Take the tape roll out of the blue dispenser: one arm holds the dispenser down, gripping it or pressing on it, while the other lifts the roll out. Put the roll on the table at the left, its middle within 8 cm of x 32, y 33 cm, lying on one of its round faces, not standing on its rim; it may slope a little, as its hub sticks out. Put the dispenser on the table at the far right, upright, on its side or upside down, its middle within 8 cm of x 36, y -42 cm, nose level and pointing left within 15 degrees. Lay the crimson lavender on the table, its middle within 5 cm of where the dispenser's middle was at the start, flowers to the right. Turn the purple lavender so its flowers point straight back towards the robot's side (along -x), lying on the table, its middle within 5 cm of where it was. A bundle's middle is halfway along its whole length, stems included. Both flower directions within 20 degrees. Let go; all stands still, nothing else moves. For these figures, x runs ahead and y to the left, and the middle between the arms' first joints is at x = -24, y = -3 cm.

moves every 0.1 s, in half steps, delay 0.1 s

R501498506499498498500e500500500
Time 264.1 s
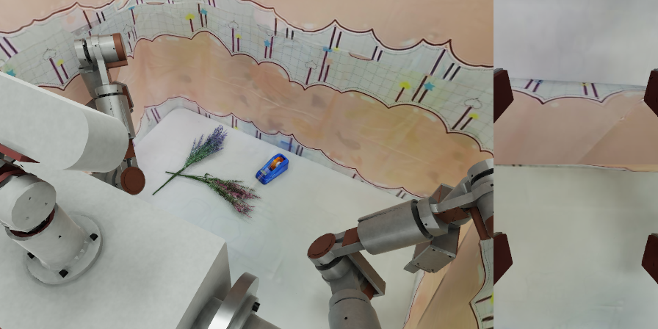C554 R595679324501600500455500410084e543666317 L402694418499600498456497410084e425672366

R499494521500492496500e494500501
R501486546503484488500e492498502
R500476571504478480500e490498502
R495468593504472476500e489496505
R484462613505464473500e487494506
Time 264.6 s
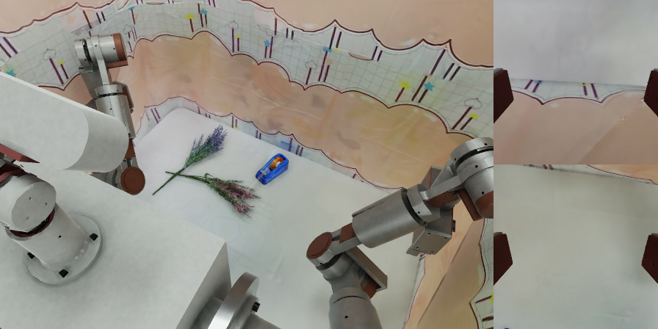C554 R597674338515599503470508405084e542665317 L402694418499600498456497410084e425672366

R468460630506460471500e487494506
R448460643506458471500e487494506
R425466652508454470500e487494506
R403474651508452470500e487496506
R380490644505452473500e487496506
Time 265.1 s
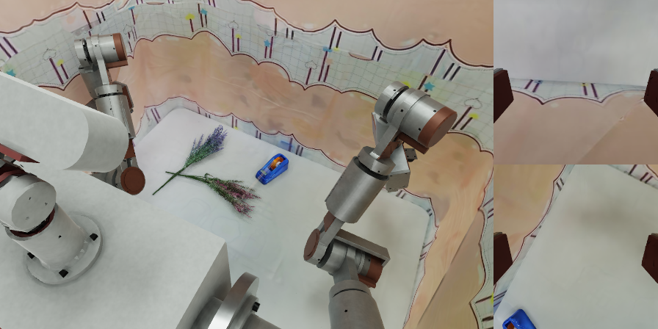C554 R585665373536591519507517402084e540664319 L402694418499600498457497410084e425672366

R361506633503454479500e488494508
R351528616501456482500e490494507
R350548594499460483500e494496505
R357568571496464486500e495498504
R370584552493468490500e495496504
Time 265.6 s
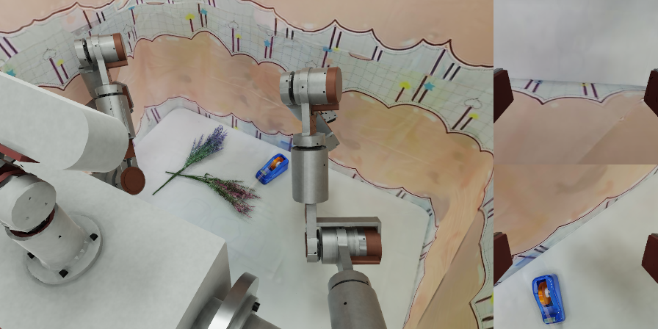C554 R545674407541583537550513414084e538662321 L402694418499600498457497410084e425672366

R388592534492476493500e496496506
R407596519490482493500e498494505
R428592507489486494500e498494505
R448586498489490496500e500496504
R462576494492494497500e502498504
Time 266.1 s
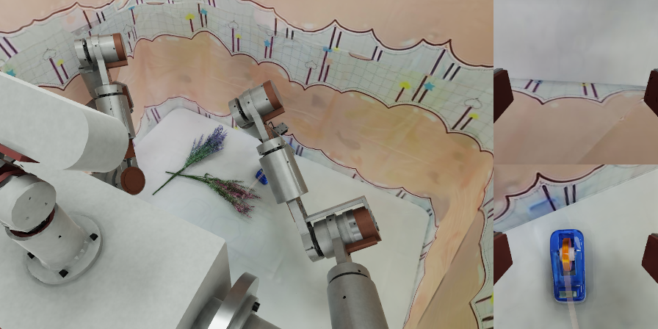C554 R524698413540584537563504422084e538661322 L402694418499600498457497410084e425672366

R476562491492496497500e499498503
R485544492495498498500e499498503
R489526494e498500501
R493510494e496500500
R493502494
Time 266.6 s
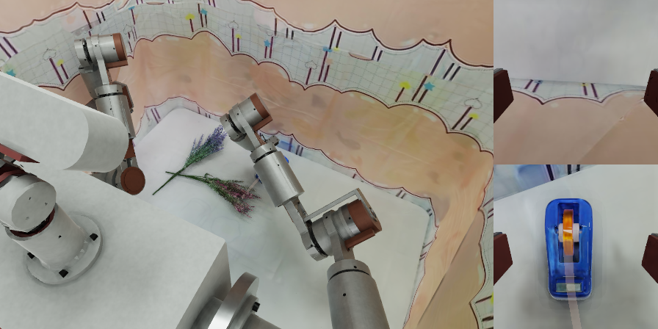C554 R521708412540585534564501423084e539661323 L402694418499600498457497410084e425672366

R494502496
R496502495
R495500494
R497502497
hold
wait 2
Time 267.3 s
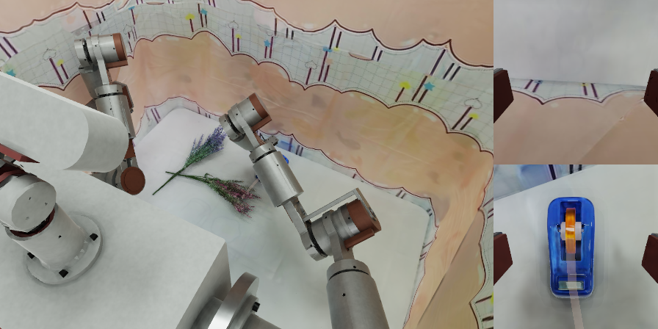C554 R521707412540585535564501423084e539661323 L402694418499600498457497410084e425672366

hold
R504510505497500499490
R506520508498500501490
R508524512500498500495
R510524511
R507524510e488510492
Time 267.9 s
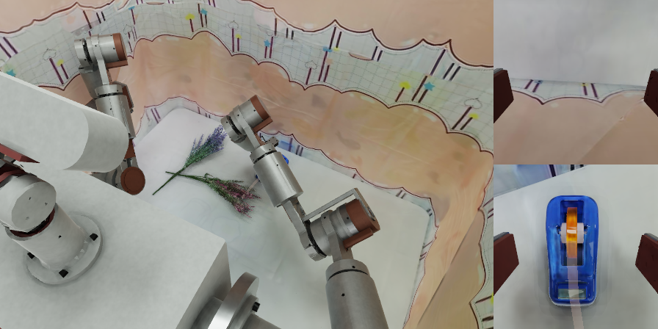C554 R522712414540585534565501424076e538661322 L402694418499600498457497410084e425672366

R508524512e485510492
R507526510
R507522510
R509522509
R510524511
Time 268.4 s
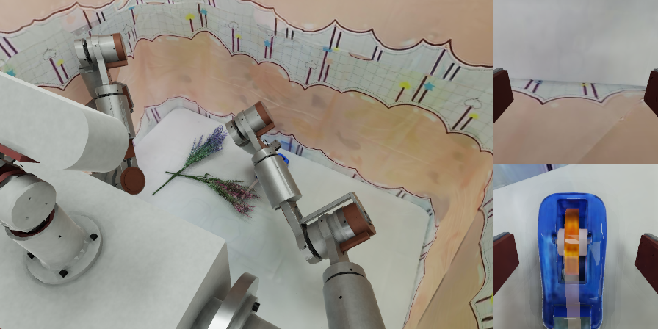C554 R524718417540585534565500424076e536662321 L402694418499600498457497410084e425672366

R511524510
R510524508
R510524511500498500500
R510524511
R511524510e486502498
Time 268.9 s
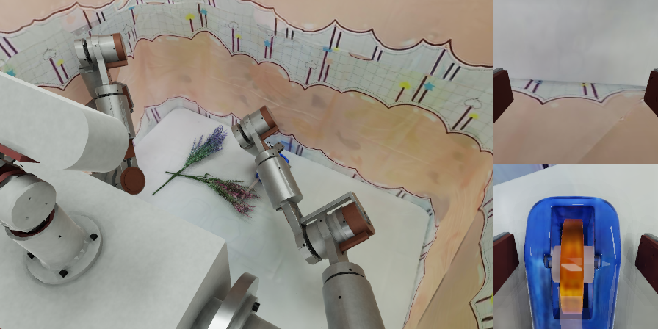C554 R528725420540585534565500424076e536662321 L402694418499600498457497410084e425672366

R509522509e485502496
R503512503
hold
R500500500498500501460
R500500500500500500460
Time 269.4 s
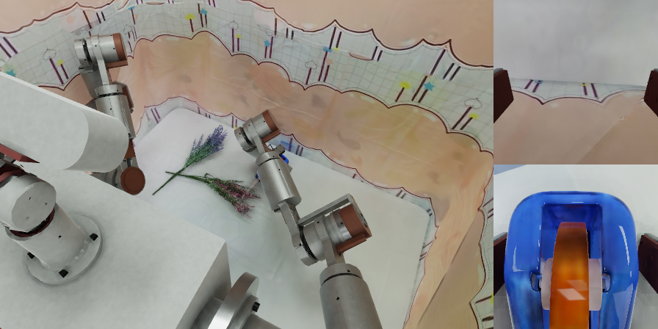C554 R529728420540585534565500424057e534663321 L402694418499600498457497410084e425672366

R500502500500500500460
R500500500500500500460
R500498500500500500460
R500500500500500500460
R497488499
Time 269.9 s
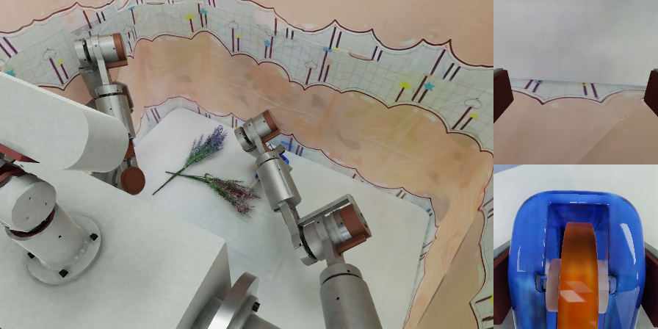C554 R528728420540585534565500424054e534663321 L402694418499600498457497410084e425672366

R498478496
R497472495
R497472495
R498476496
R498476496
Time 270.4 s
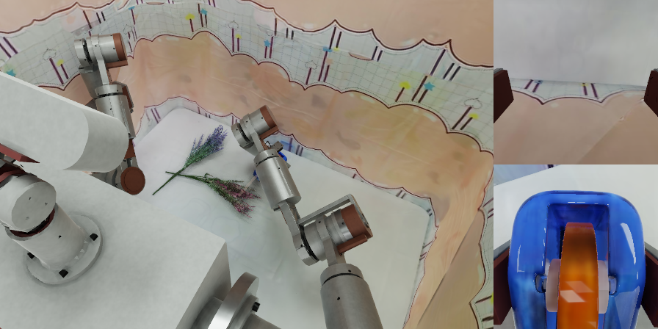C554 R526722419539585535566500425054e535663321 L402694418499600498457497410084e425672366

R497472495
R497472495
R498472496
R498476496
R501488497e492502497
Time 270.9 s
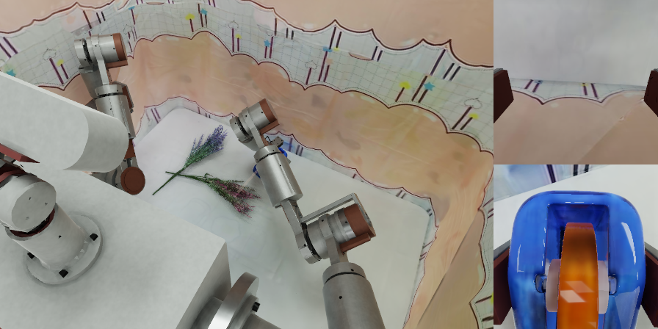C554 R526715418540585535566500425054e536662321 L402694418499600498457497410084e425672366

Re491504495
hold
hold
hold
R503506492e501510493
R512520474499496503490e508540470
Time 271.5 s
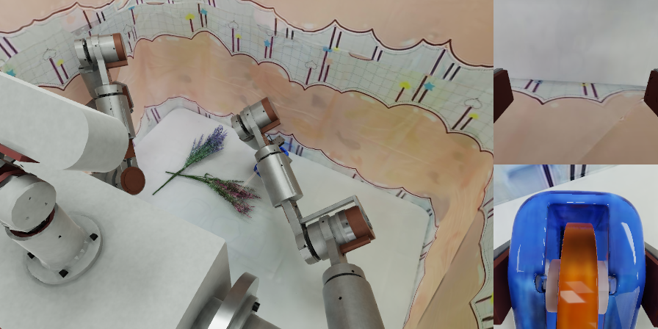C554 R526714418539585535566501425054e536666318 L402694418499600498457497410084e425672366

R529536449e515572442
R553546425e519590418
R568546413500504500490e518592406
R569538417502506499490e514576412
R550524441e509548439
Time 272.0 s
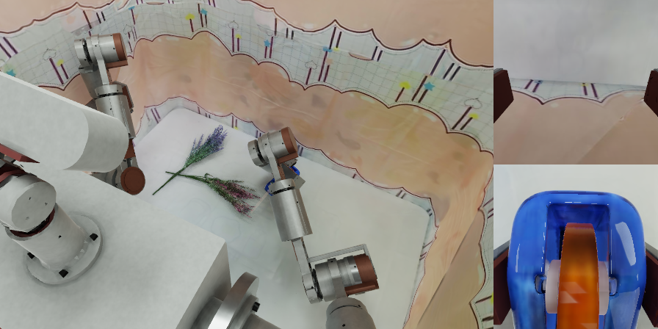C554 R539723400538585536566501425054e539681304 L402694418499600498457497410084e425672366

R521512475e503518474
R506504493
hold
hold
hold
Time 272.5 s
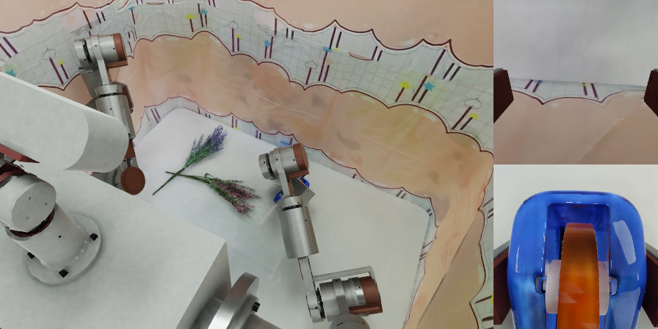C554 R543725396539585535565501424054e541686298 L402694418499600498457497410084e425672365

hold
R500502500 L511500495
R500504500499500498490 L520500491
R500506500 L522500490
R500506500 L520500491e496510491
R500504500e519496507 L517500490e490512493
R500504500e522494510 L512500492
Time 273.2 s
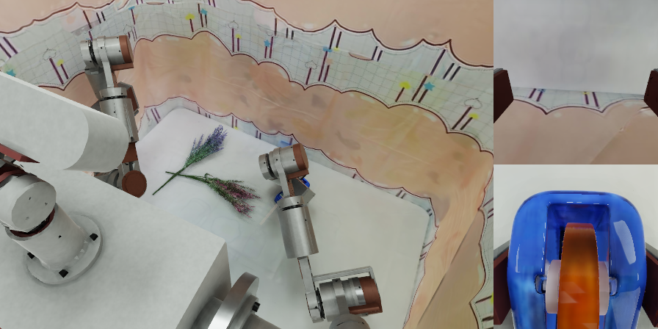C554 R542726396540585534565500424054e541686298 L407693416499600498456498410084e426673363

R503502503 L515500493
R503504501 L513500494
R500504500 L511502495
L511500495e490510498
R500502500e515494508 L511500495e487512501
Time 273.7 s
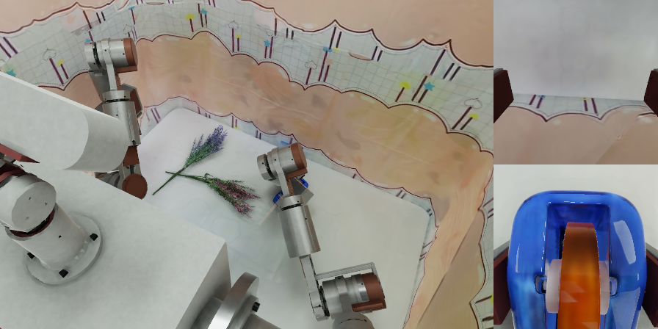C554 R542727397539585534566500424054e543685299 L410693415499600498457498410084e426673361

R500504500e518494509 L506502495
L506500495
L507500497
R499502498 L505500497
L505500497e490508502
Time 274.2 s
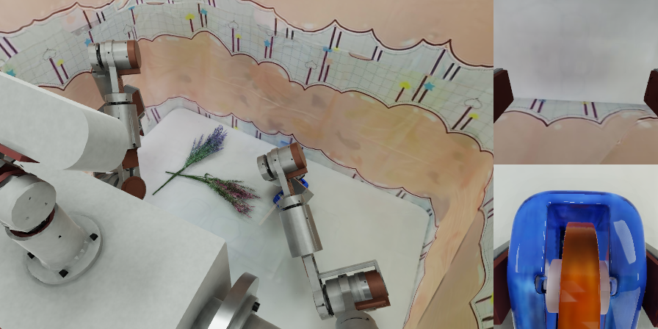C554 R542727397540585535566500424054e545685299 L412693414499600498456498410084e425675361

R500502500e513494509 L505500497e488510503
Re516492510 L504500498
hold
L500500500500454500500
L500500500501408502500
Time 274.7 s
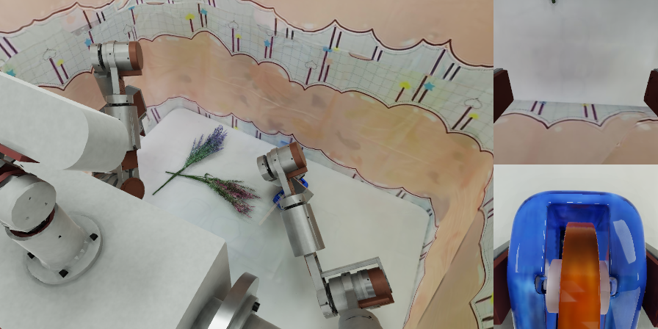C554 R542727397540585535566501425054e547685300 L412694413499600498471498404084e425675361

R500502500499502498514 L501502497501444502500
R500502500499502498511 L502500499500490500500e496504500
R500500500500500500507 Le490508507
hold
hold
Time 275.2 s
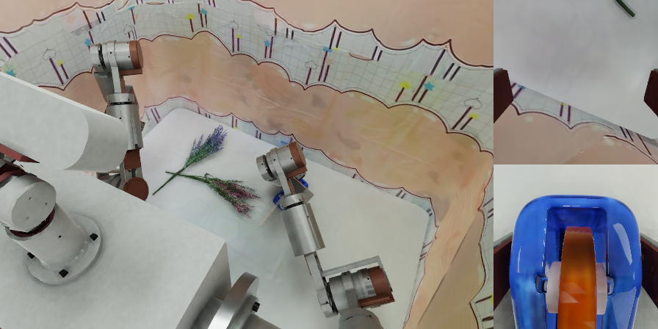C554 R542727397540585535565500424066e548683301 L413693413499600498495498400084e429672359

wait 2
R500500500490500511500 L500500500500454500500
R500502500479500525500 L500500500501408502500
R501498502476502529500e522462543 L502500499501398502500
R501498502476502529500e522460543 L502500499501400502500e509492496
R502496504478500528500 L502500499500444500500e485514507
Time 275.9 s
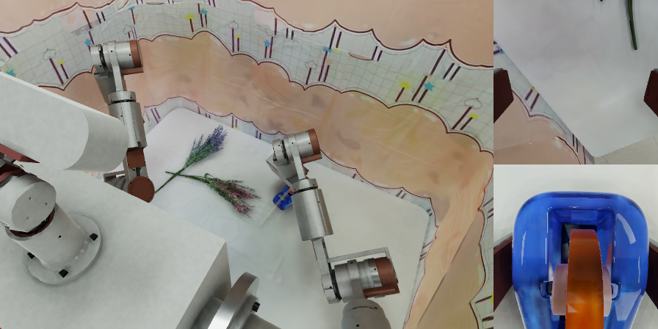C554 R542728397523595519565500424066e550677308 L413693413499600498565499424084e432670357

R501498502478500528500 L498500501500490500500
R501498502476500529500
R499498503476500529500 Le479518507
R499496503487500515500 Le479516507
R499496503
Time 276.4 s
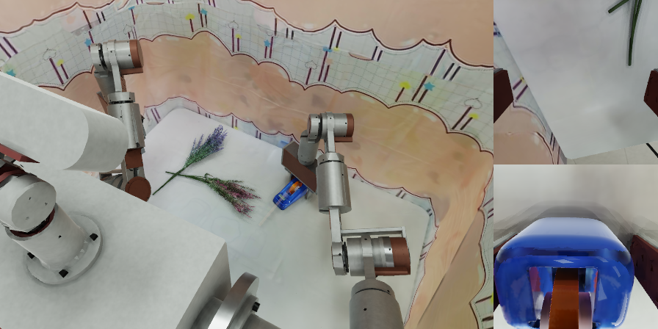C554 R544728397501600500565499424066e553668316 L413693413499600498568499427084e430672358

hold
hold
R500500500500500500460
R500500500500500500460
R500500500500500500460
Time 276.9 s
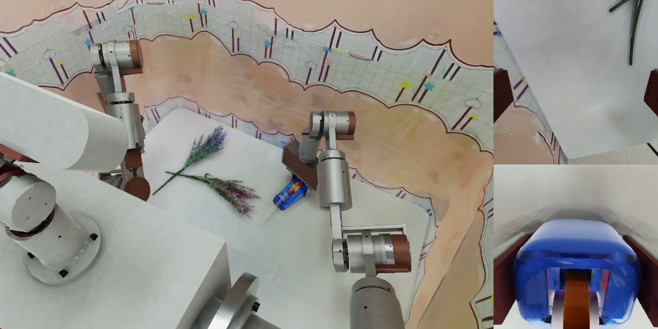C554 R544728397501600500565500424054e553666317 L413693413499600498568499427084e429672359

R500500500500500500460
R500500500500500500460
R500502500
R500504500
hold
Le485512505
Le485512505
hold
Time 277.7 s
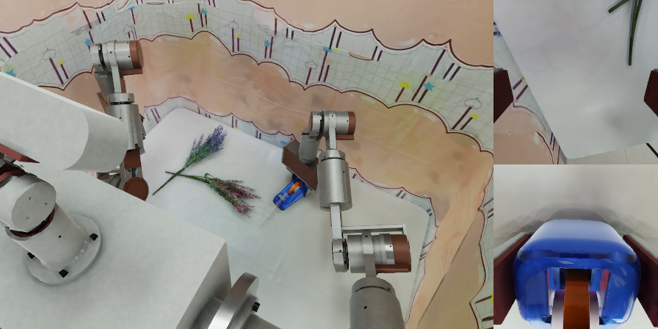C554 R543728397501600500565500424054e553666317 L413693413499600498568499427084e428673359

hold
hold
hold
hold
hold
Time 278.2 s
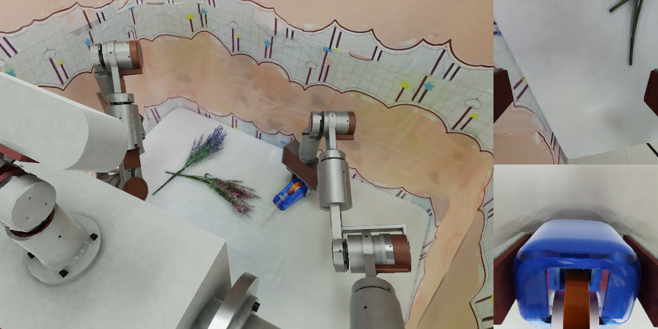C554 R543728397501600500565500424054e553666317 L413693413499600498568499427084e427674359

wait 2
L502502504503500501500e498502496
L505506515509498505500e498508490
L509510529515498508500e495512485
L518512543520498510500e492518477
L531514552527496512500e488524470
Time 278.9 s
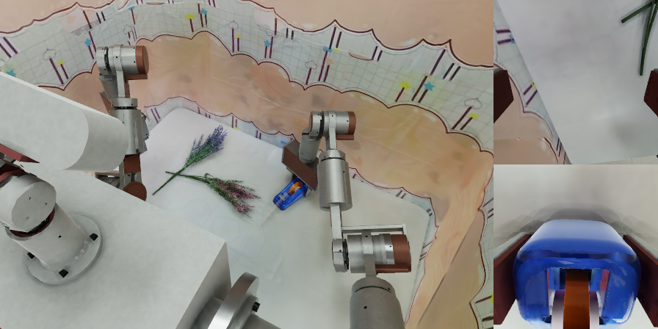C554 R543728397501600500565500424054e553666317 L415695419493599508570511429084e426677356

L546516560536496510500e484530461
L564516561540500506500e482532456
L587516554540502501500e480532452
L611516545542504496500e476532449
L633518531542508487500e474534444
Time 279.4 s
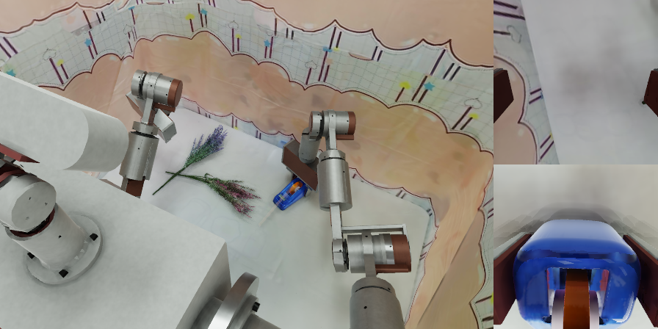C554 R543728397501600500565500424054e553666317 L434699435490589544571538440084e421684345

L653520506539512480500e470532441
L669522479532516474500e470530441
L679526452527518468500e469526444
L679530426521520464500e467524443
L673534402513522461500e468522444
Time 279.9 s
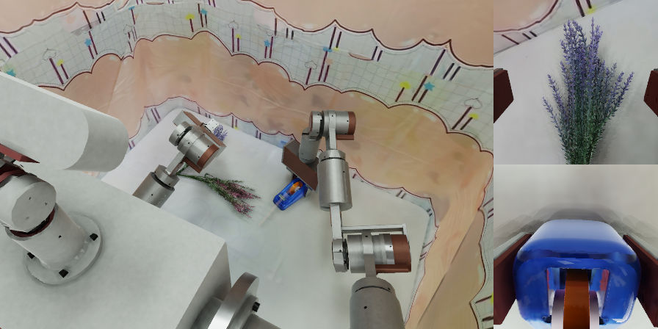C554 R543728397501600500565500424054e553666317 L479704428519571568574535442084e413692331

L662532383504524461500e469518448
L645530371498522463500e474514453
L625528369496520467500e473512457
L599524377493520470500e477510464
L576518394491516476500e480506472
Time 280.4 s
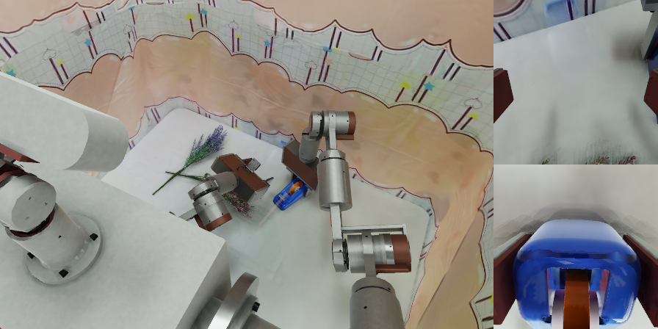C554 R543728397501600500565500424054e553666317 L516712396554559560569509428084e407695319

L553514420492510484500e488504479
L529508453496506491500e494502487
L511502482e497500495
L502502495
hold
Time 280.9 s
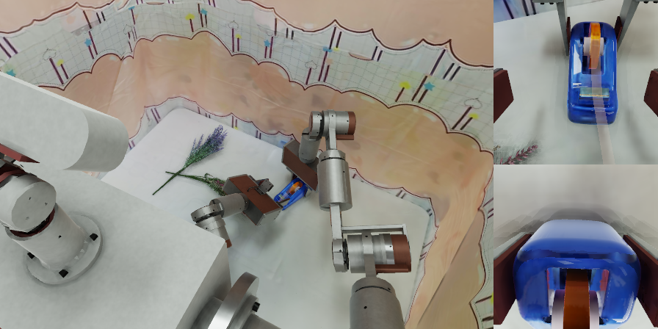C554 R543728397501600500565500424054e553666317 L523714385562556555566501425084e404696316

hold
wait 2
L511502504500502500460
L521504508500502500460
L527504510500504500466
L528504509500504500482e514498535
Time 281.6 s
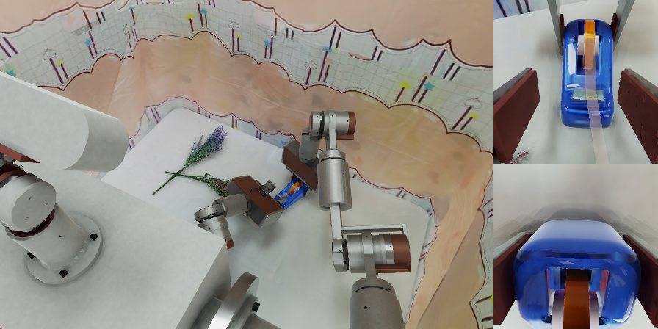C554 R543728397501600500565500424054e553666317 L527715385563557553564501423040e406696318

L527504510500502500492e514496535
L525502511
L523504511500502500500
L524506513
L523508516
